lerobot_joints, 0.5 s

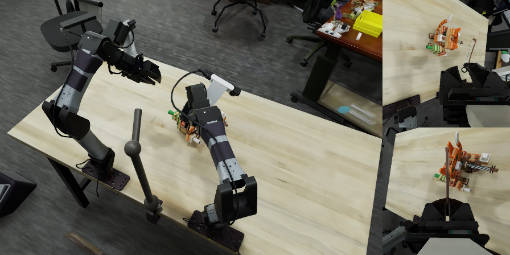R joints 44 70 73 -51 2 40, 254 -11 245, 51 45 -73, 19 -89 -42, 8. L joints 0 77 106 -86 33 -19, 271 143 347, 46 -55 -70, 0 -79 61, 31. Camera -382 -345 1064, 56 29 -78, 47 -88 0
{"right_j1.pos": 44.0, "right_j2.pos": 69.5, "right_j3.pos": 73.4, "right_j4.pos": -50.9, "right_j5.pos": 1.9, "right_j6.pos": 39.7, "right_grip.pos": 8, "left_j1.pos": -0.3, "left_j2.pos": 76.6, "left_j3.pos": 105.7, "left_j4.pos": -86.0, "left_j5.pos": 33.2, "left_j6.pos": -19.3, "left_grip.pos": 33}

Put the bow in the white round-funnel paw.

{"right_j1.pos": 48.8, "right_j2.pos": 68.3, "right_j3.pos": 55.3, "right_j4.pos": -43.1, "right_j5.pos": 35.1, "right_j6.pos": 46.1, "right_grip.pos": 0, "left_j1.pos": 1.0, "left_j2.pos": 75.2, "left_j3.pos": 106.7, "left_j4.pos": -88.0, "left_j5.pos": 29.8, "left_j6.pos": -16.4, "left_grip.pos": 33}
